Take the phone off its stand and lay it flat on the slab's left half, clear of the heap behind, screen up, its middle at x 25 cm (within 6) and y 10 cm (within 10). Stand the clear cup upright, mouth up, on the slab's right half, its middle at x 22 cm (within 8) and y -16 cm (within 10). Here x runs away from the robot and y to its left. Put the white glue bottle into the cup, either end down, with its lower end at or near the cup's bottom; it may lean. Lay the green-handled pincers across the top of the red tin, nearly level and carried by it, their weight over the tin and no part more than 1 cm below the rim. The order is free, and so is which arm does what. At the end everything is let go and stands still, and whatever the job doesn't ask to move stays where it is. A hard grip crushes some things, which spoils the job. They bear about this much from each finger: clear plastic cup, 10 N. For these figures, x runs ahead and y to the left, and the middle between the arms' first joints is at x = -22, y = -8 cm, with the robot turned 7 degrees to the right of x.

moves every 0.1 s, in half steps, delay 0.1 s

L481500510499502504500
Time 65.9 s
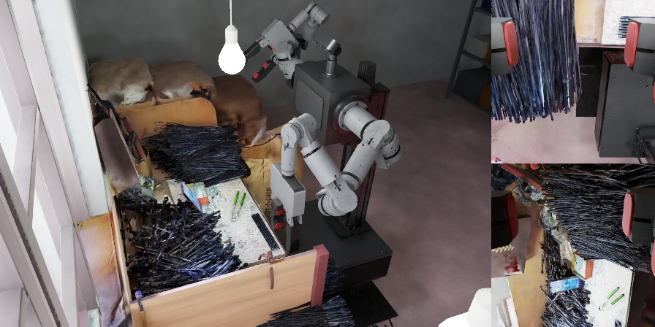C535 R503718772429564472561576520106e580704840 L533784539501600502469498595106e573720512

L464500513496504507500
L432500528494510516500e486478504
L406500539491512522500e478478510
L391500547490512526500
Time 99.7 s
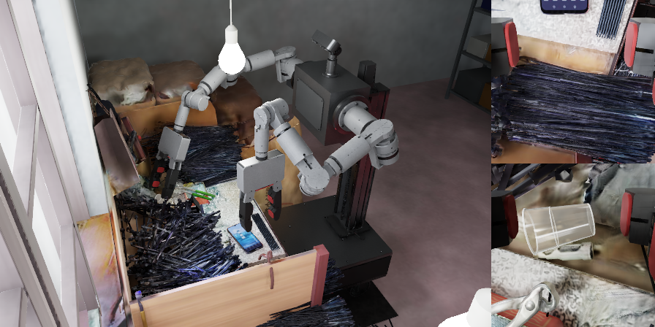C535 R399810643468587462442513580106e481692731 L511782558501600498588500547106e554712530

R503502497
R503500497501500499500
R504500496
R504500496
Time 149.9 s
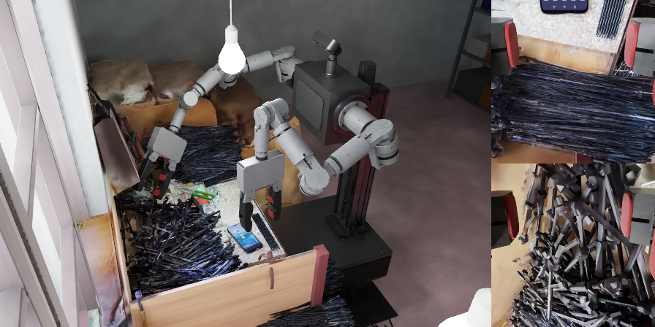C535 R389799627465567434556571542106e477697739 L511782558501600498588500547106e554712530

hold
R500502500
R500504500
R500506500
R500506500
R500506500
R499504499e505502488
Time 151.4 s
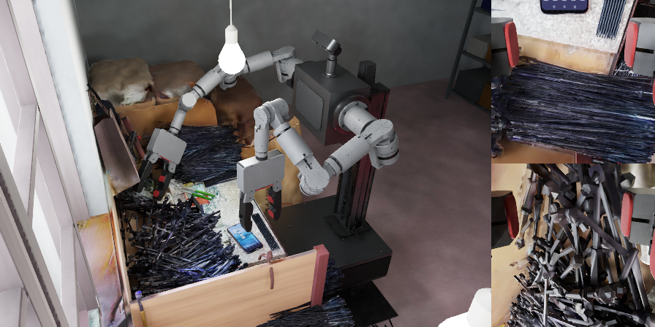C535 R388802628464567435556571542106e477698737 L511782558501600498588500547106e554712530

R500506500
hold
R500504500
R500504500
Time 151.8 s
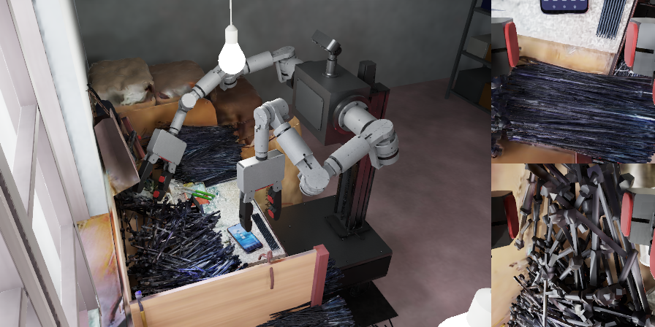C535 R388803628464567434556571542106e478699737 L511782558501600498588500547106e554712530

R500506500
R500500500
R500500500
hold
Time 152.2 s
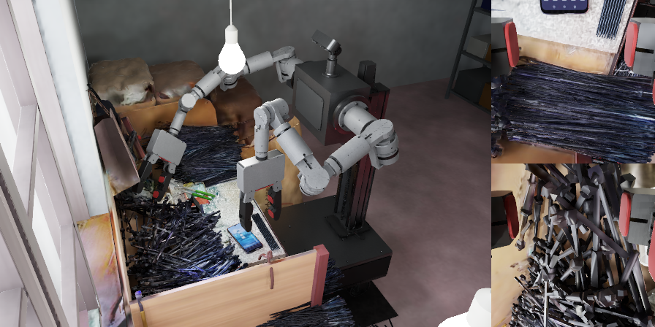C535 R388803628464566434556572542106e478699737 L511782558501600498588500547106e554712530

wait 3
R500500503
R502500504
R502502504
R502502504
R500502506
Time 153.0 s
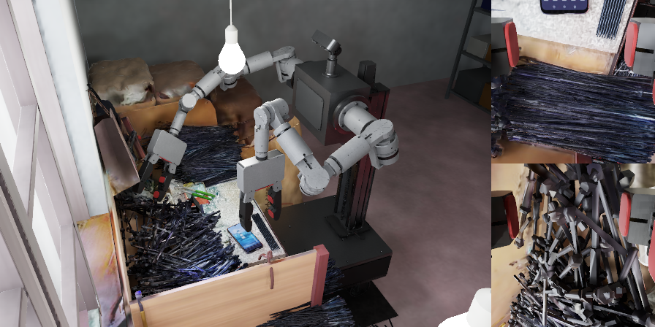C535 R389803628464566434556572542106e477699737 L511782558501600498588500547106e554712530

R500500506
R500500506
R502502504
R500502506
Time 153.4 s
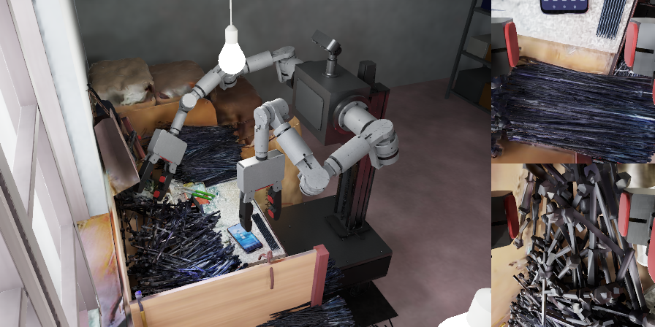C535 R389803629464566434556572542106e477699739 L511782558501600498588500547106e554712530

hold
R500500503
R502500504
R500500506
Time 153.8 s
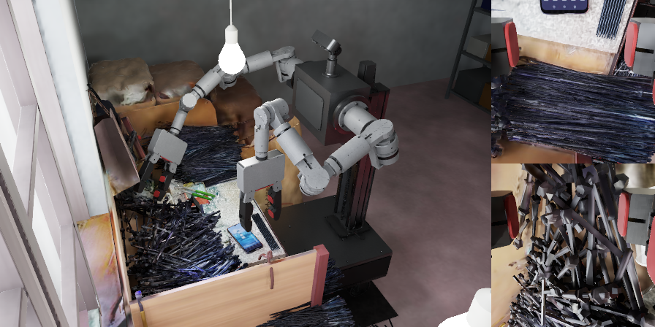C535 R389803629464566434556572542106e477698740 L511782558501600498588500547106e554712530

R500500506
R502500507
R500500506
R500500506
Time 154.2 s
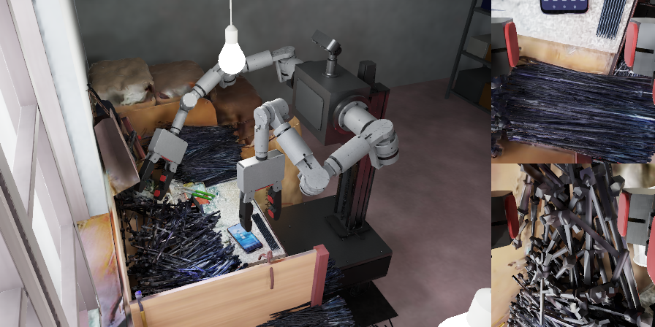C535 R389803630464566434556572542106e476698741 L511782558501600498588500547106e554712530

R502500504
R500502506
R502502504
R502500504
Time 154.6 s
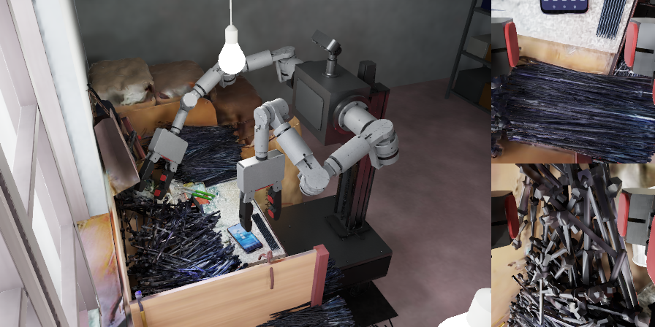C535 R390803631464566434556572542106e476697742 L511782558501600498588500547106e554712530

R500500506
R500500506
R500500506
R500502506
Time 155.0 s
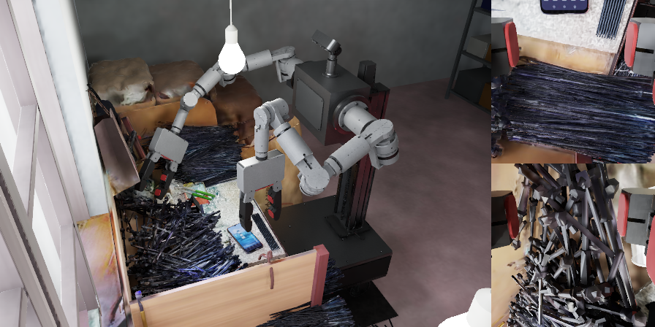C535 R390803632464566434556572542106e476697743 L511782558501600498588500547106e554712530

R502502504
R502500504
R500500506
R500502506e495504514
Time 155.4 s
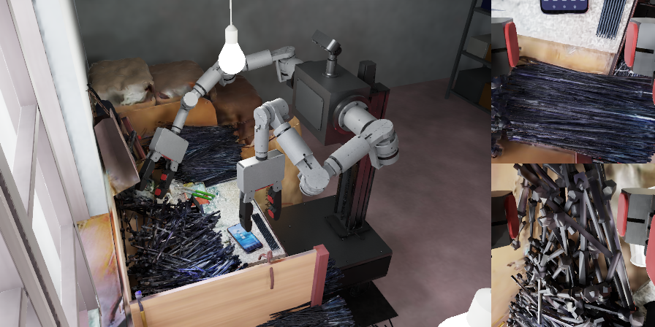C535 R390803633464566434556572541106e476696744 L511782558501600498588500547106e554712530

R500500506e496504513
R500500506
R500502506
R502502504
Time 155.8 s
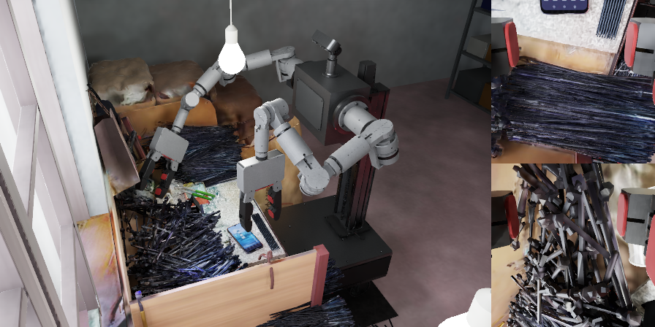C535 R390803634464566434556572541106e475697746 L511782558501600498588500547106e554712530

R502502504
R502502507
R502502507
R500500506
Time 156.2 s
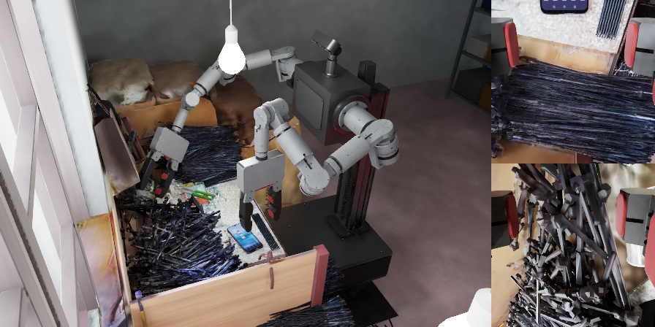C535 R390804635464566434556572541105e475696747 L511782558501600498588500547106e554712530

R502500504
R502502504
R502502504
hold
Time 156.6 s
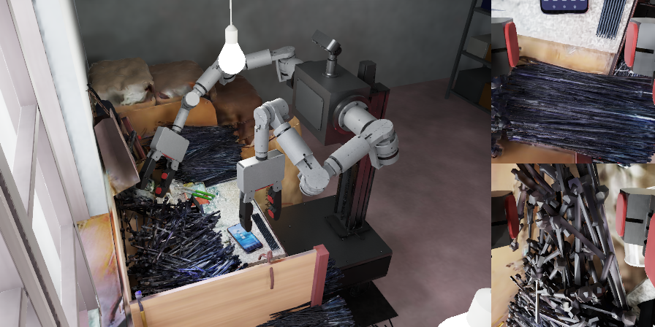C535 R390804636464566434556572541105e475696748 L511782558501600498588500547106e554712530

hold
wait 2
R500494500
R500488500
R501484496
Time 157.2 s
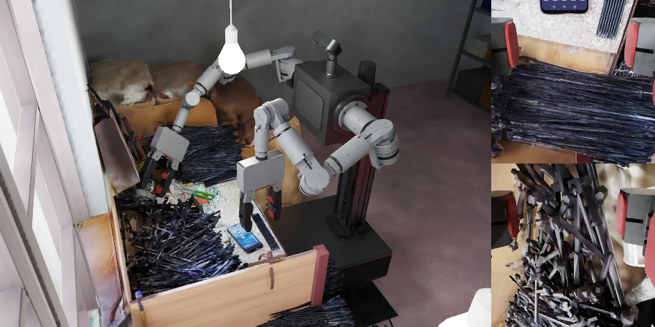C535 R391803636464566434556572542106e475696748 L511782558501600498588500547106e554712530

R501482490
R500482482
R503482476
R503492473
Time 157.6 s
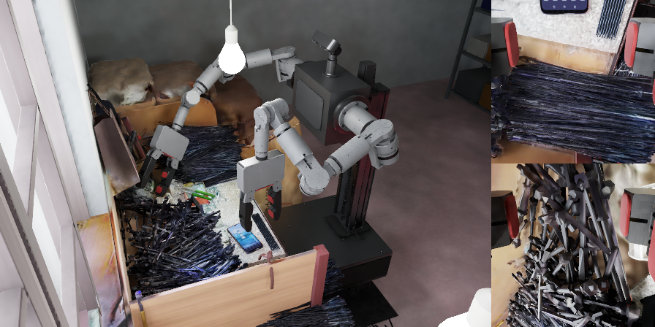C535 R391801634465567435556571543106e475694746 L511782558501600498588500547106e554712530

R501500472
R501500474
R504502477
R501500487
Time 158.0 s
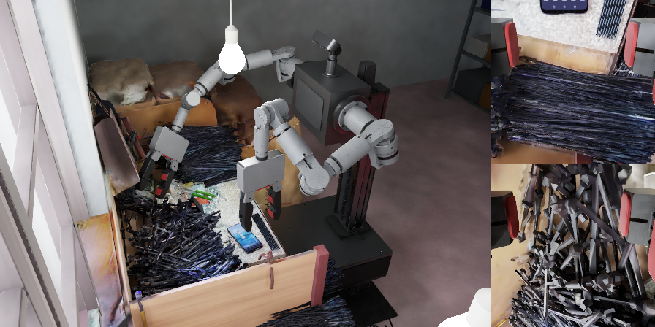C535 R391800628464567434556572542106e477694741 L511782558501600498588500547106e554712530

hold
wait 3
R499502501
R500504500
R500506500
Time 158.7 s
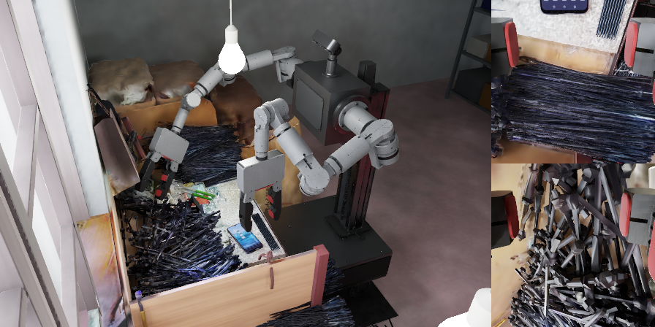C535 R392800627465567434556571542106e477695739 L511782558501600498588500547106e554712530

R500506500
R500504500
R500504500
R500506500
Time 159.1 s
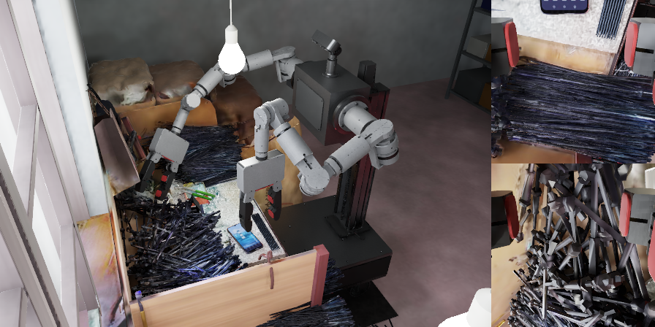C535 R391801627465567434556571542106e477696739 L511782558501600498588500547106e554712530

R500506500
R500504500
R499504501
R500506500
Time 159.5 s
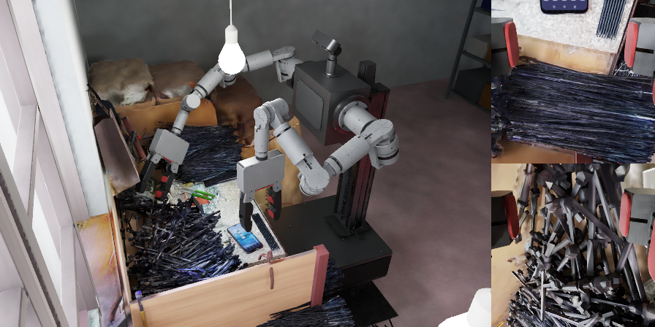C535 R391802627465567434556571542106e477696739 L511782558501600498588500547106e554712530

R500506500
R500506500
R500506500
R500500500
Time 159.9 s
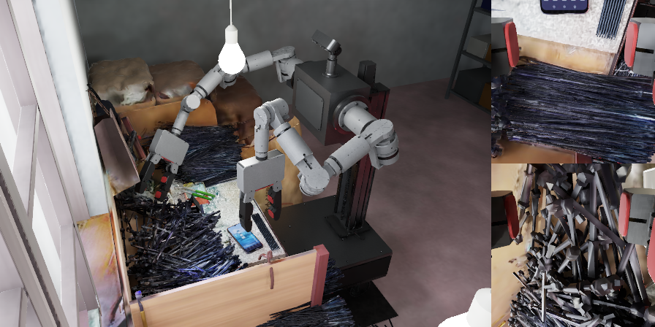C535 R391802627464566434556572541106e477697739 L511782558501600498588500547106e554712530

R500500500
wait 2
R500494500
R500486500
R494488500505492507500
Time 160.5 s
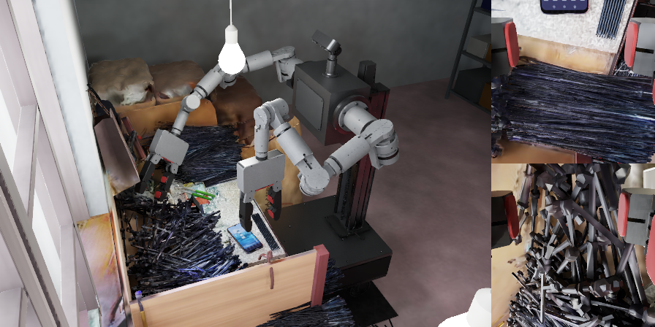C535 R391802627464567434556571542106e477697739 L511782558501600498588500547106e554712530

R489490501508486515500
R490496502508484515500
R490498502506486514500
R497502500505492507500
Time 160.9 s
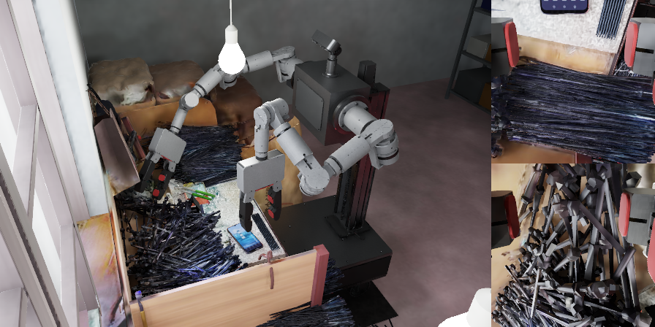C535 R389800627465567434545574551106e477697739 L511782558501600498588500547106e554712530

hold
hold
hold
hold
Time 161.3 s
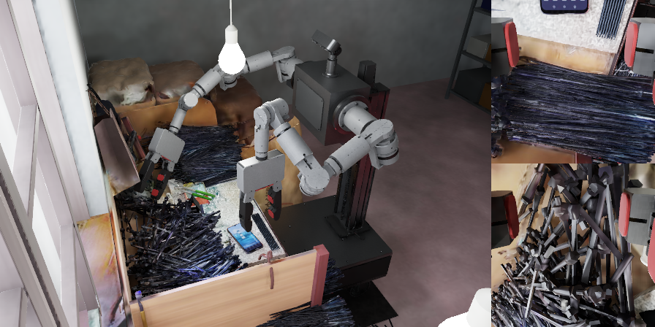C535 R389801628465567435542574553106e477698739 L511782558501600498588500547106e554712530

hold
R500502500
R500504500
R500506500
R500506500
R500504500
R500504500
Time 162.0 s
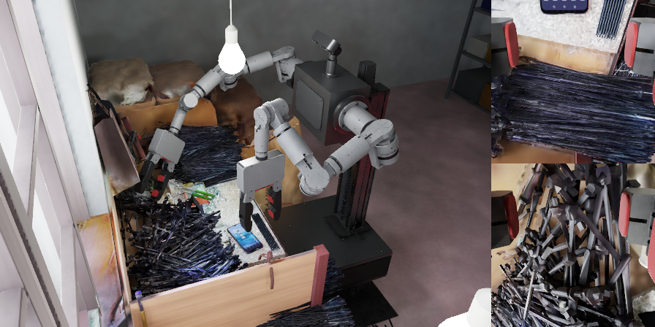C535 R389802628465567434542574552106e477699738 L511782558501600498588500547106e554712530

R500504500
R500506500
R500504500
R500504500
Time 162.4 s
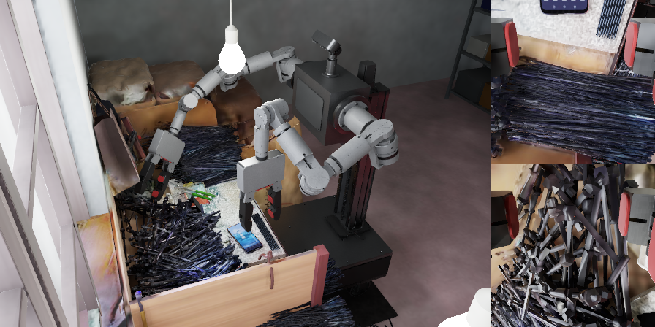C535 R389802628465567435542574553106e477699738 L511782558501600498588500547106e554712530

R499506501
R500506500
R500504500e502498491
R500504500
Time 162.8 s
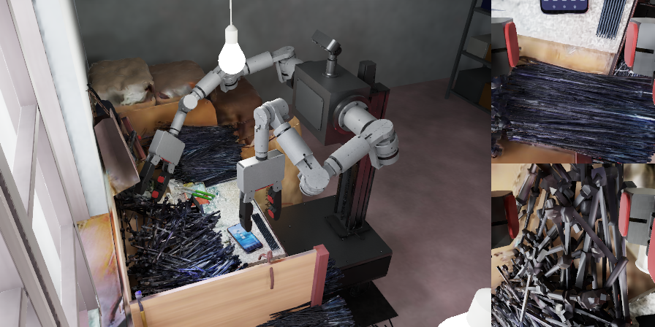C535 R389803628465567435542574553106e477700738 L511782558501600498588500547106e554712530

R501504499
R501506499
R500506500
R500506500
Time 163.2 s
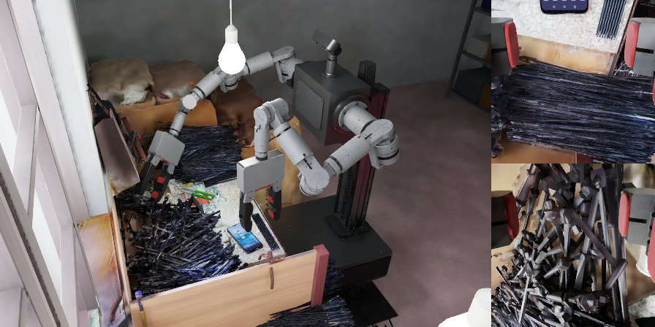C535 R388804627464567434542574552106e477700737 L511782558501600498588500547106e554712530

R500500500
R500500500
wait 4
R501500501
R502500504
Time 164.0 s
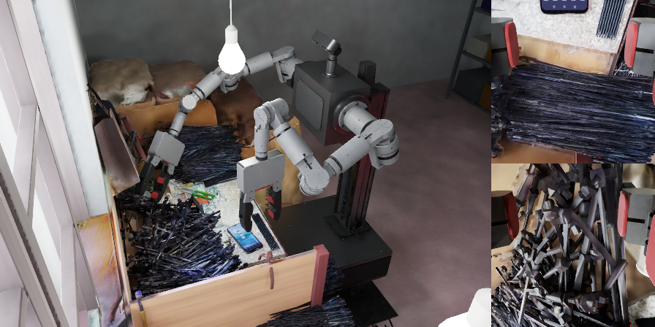C535 R388804627464567434542574552106e478701737 L511782558501600498588500547106e554712530

R502500504
R503500503
R502500504
R503500505
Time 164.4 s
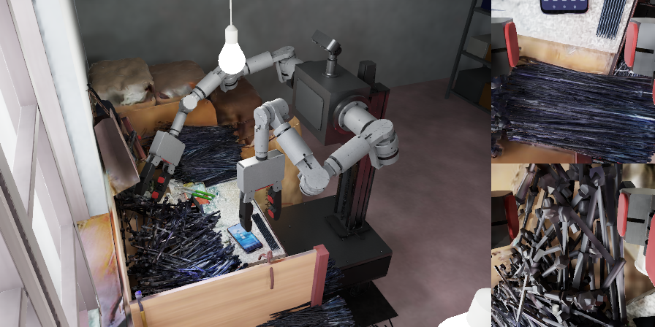C535 R389804628464567434541574553106e477700738 L511782558501600498588500547106e554712530

R503500505
R503502505
R502502504
R502500504
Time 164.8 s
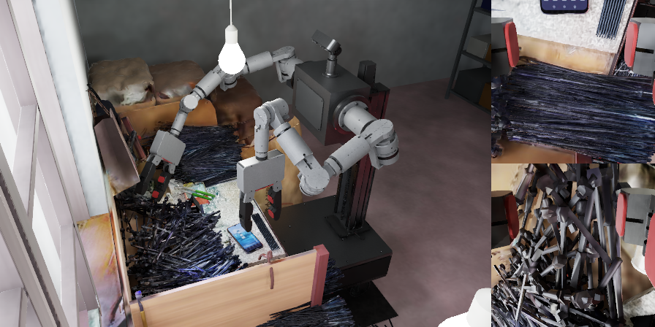C535 R389804629464566434541574553106e477699739 L511782558501600498588500547106e554712530

R503500503
R503500503
R504502504
R503500505
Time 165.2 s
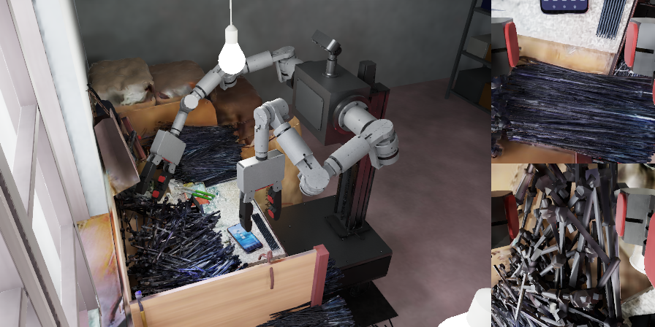C535 R390804629464566434541574553105e477699740 L511782558501600498588500547106e554712530

R503500505
R504500504
R502500504
R503500505
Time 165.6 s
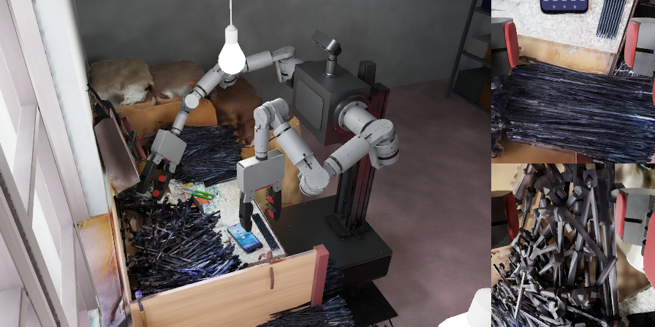C535 R390804630464566434541574553105e476698741 L511782558501600498588500547106e554712530

R504500504
R503500505
R503500505
hold
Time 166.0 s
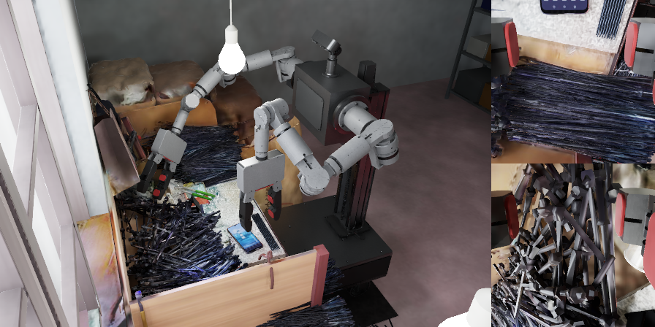C535 R391804631464566434541574553105e476697742 L511782558501600498588500547106e554712530

R503502503
R503502503
R504500504
R504500504
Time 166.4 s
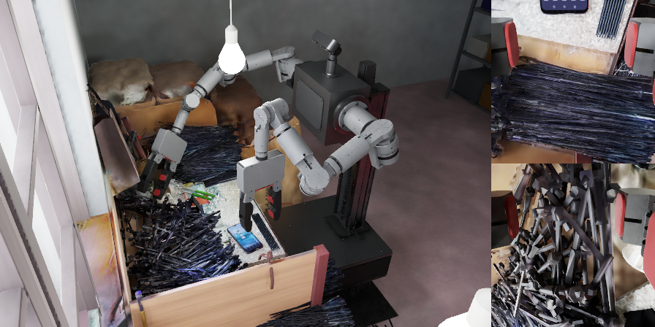C535 R391804631464566434541574553105e476697743 L511782558501600498588500547106e554712530

R503500505
R503502505
R503502505
R502500504
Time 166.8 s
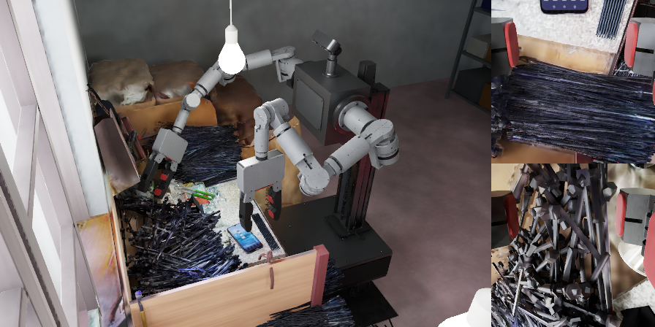C535 R392804632464566434541574553105e475696744 L511782558501600498588500547106e554712530

R502500504
R503500505
R502500504
R503500503
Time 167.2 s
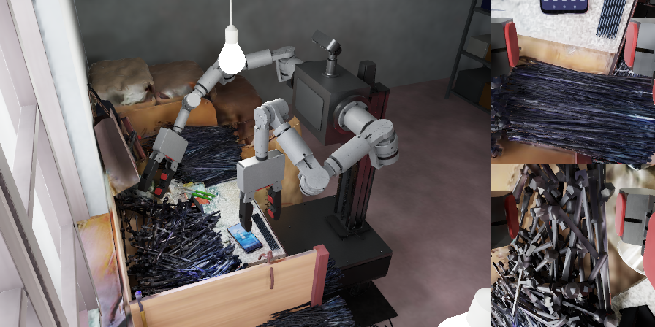C535 R392803633464566434541574553105e475695745 L511782558501600498588500547106e554712530

R504502504
R503502505
R503502505
R504500504
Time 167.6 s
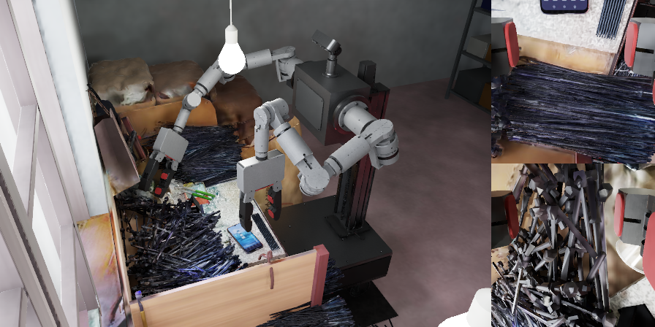C535 R392803634464566434541574553104e475695746 L511782558501600498588500547106e554712530

R503500505
R503502505
R504502504
R503502505
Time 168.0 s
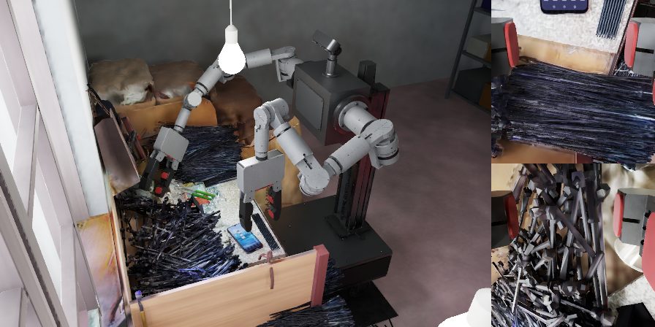C535 R392803635464566434541574553104e475694747 L511782558501600498588500547106e554712530

R503502505
R504502504
hold
hold
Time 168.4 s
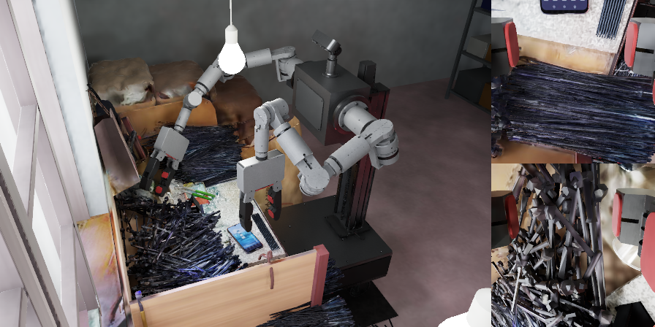C535 R393803635464566434541574552103e475694748 L511782558501600498588500547106e554712530

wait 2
R501502501
R500502503
R499502504
R497502506
R497502506
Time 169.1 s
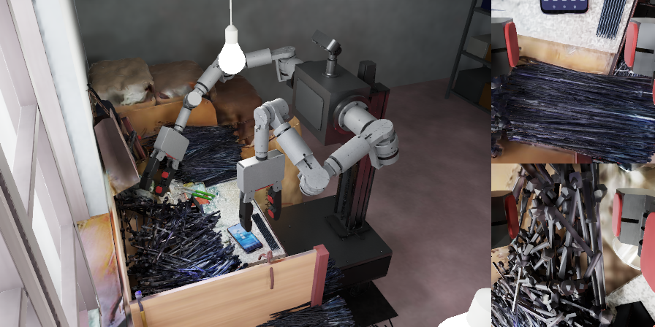C535 R393803636464566434542574552103e475694749 L511782558501600498588500547106e554712530

R499502504
R499502504
R497500506
R499502504
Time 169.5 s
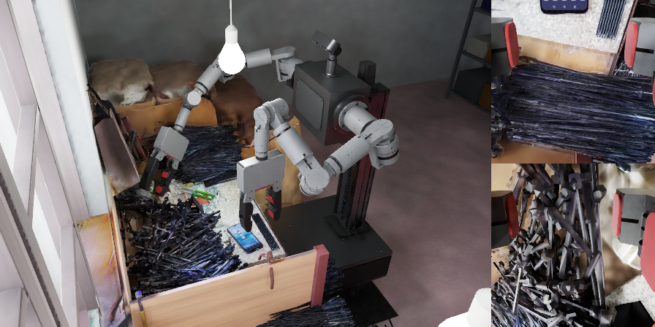C535 R393803636465566434542574552103e475694749 L511782558501600498588500547106e554712530

R499502504
R497502506
R499502504
R499502504
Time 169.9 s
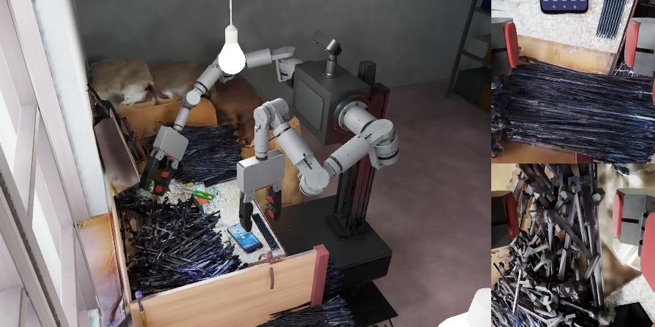C535 R392803637465566434542574552103e474695750 L511782558501600498588500547106e554712530

R497502506
R497502506
R497502506
R499502504
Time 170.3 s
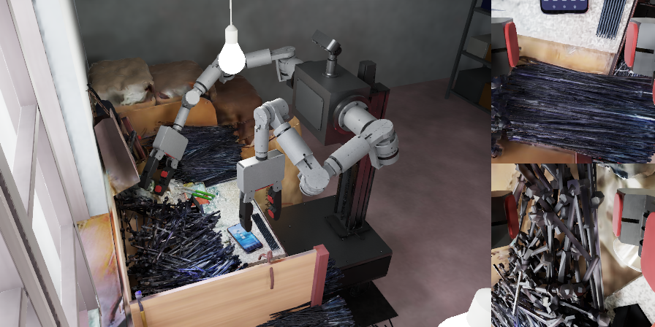C535 R391803638465566434542574552104e474695750 L511782558501600498588500547106e554712530

R499502504
R497502506
R497502506
R499502504
